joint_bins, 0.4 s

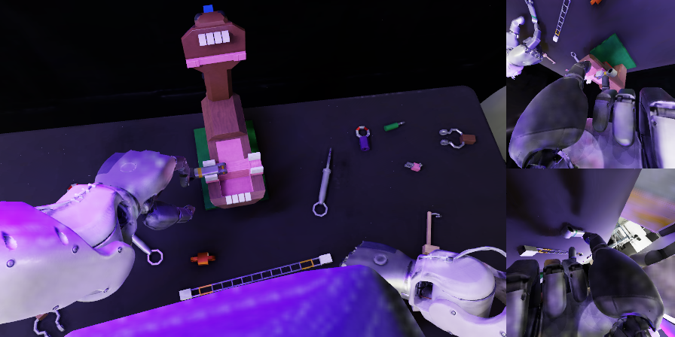R joints 13 -69 41 113 -115 -2 15, 252 -130 40, -22 49 -84, -91 -41 0, 32, tips -49 -72 195, -46 -115 200, -27 -77 97, -7 -80 92, 12 -87 82. L joints 140 -21 -72 120 -39 -39 -17, 424 88 185, 6 -31 -95, 100 9 3, 34, tips -49 70 190, -46 117 195, -27 81 96, -7 82 90, 12 88 79. Camera 173 13 798, 42 -6 -91, -13 -99 0

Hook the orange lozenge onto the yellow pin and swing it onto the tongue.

128 128 128 128 128 128 128 91 128 128 128 128 128 128 128 128 128 128 128 128 128 128 128 121 123 120 137 118 110 131 99 128 128 128 128 128 128 128 128 128 128 128 128 128 128 128
